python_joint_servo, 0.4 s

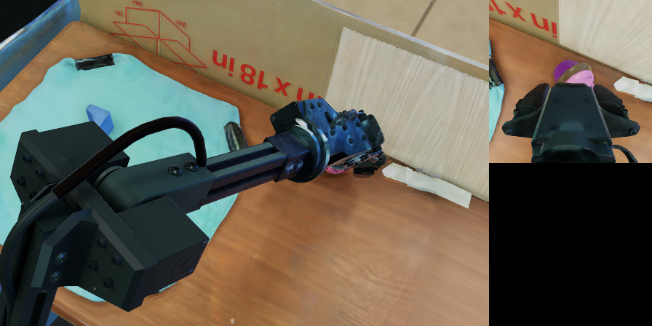R joints -16 28 5 28 37 -61, 423 -73 29, 43 19 -88, 41 -91 1, 56. Camera 44 -192 608, 47 29 -83, 52 -85 0
arm.servo_j([-0.279, 0.497, 0.080, 0.495, 0.648, -1.060])
arm.gripper.move(0.056)

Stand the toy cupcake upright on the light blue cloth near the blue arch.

arm.servo_j([-0.270, 0.522, 0.032, 0.457, 0.666, -1.028])
